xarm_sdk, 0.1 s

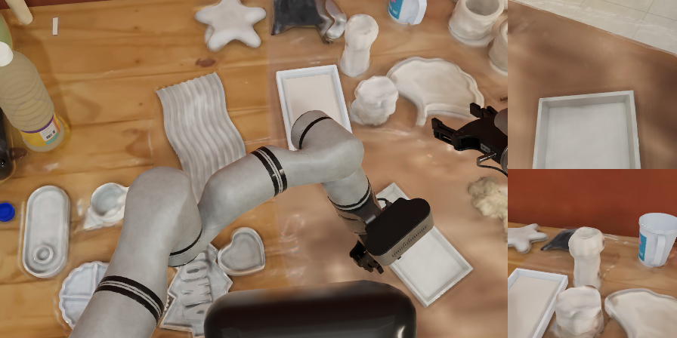R 427 -315 122, 78 24 -57, 29 -96 -1, 63. L 244 -182 19, -21 -37 -91, -49 84 -23, 29. Camera -27 60 990, 42 -5 -91, -11 -99 0
right.set_servo_cartesian([427.4, -315.2, 121.9, -179.0, -55.1, 16.1])
right.set_gripper_position(850)
left.set_servo_cartesian([244.2, -182.1, 18.7, -165.9, -21.0, -154.9])
left.set_gripper_position(390)

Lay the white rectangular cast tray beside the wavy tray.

left.set_servo_cartesian([245.1, -181.8, 17.9, -165.9, -20.9, -154.9])
left.set_gripper_position(0)
